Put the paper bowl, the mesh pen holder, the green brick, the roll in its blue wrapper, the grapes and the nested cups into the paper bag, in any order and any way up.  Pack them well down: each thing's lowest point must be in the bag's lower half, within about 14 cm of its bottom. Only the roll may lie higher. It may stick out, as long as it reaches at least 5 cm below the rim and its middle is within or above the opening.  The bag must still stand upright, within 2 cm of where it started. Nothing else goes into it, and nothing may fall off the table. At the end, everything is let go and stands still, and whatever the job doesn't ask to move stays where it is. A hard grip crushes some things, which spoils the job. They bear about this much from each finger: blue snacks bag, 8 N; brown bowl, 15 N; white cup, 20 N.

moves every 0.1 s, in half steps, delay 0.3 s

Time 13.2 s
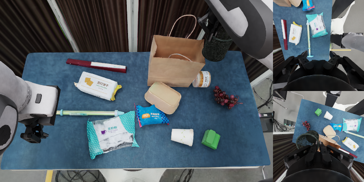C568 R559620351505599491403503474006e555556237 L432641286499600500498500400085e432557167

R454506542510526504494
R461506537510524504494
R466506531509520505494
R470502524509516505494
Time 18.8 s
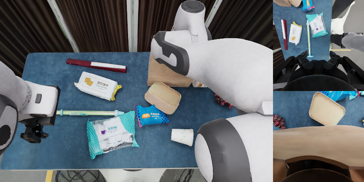C568 R546687363503600501401503512006e548569257 L432641286499600500498500400085e432557167

R504510493
R504510493
R501510496
R501506499
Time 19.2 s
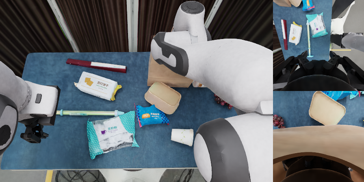C568 R546687363504600501401504511015e548570257 L432641286499600500498500400085e432557167

hold
hold
hold
hold
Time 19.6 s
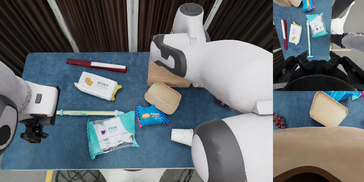C568 R546689362505600500401504509015e547570257 L432641286499600500498500400085e432557167

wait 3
R499480501
R499460501
R499424501
R499390499
R498356493
R499336489
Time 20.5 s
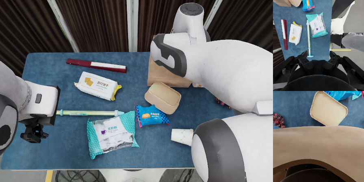C568 R546687363504600502401504509015e547569256 L432641286499600500498500400085e432557167

R505334486497500500500
R513338482
R537366471497502503528
R558390463499502504528
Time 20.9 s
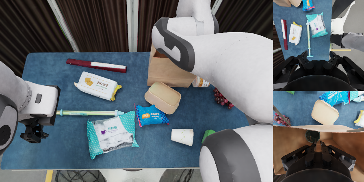C568 R545667364502600502400502510015e549564250 L432641286499600500498500400085e432557167

R577432448498502509524
R585462436498502511515
R581484428496502513506
R574500416498502514500
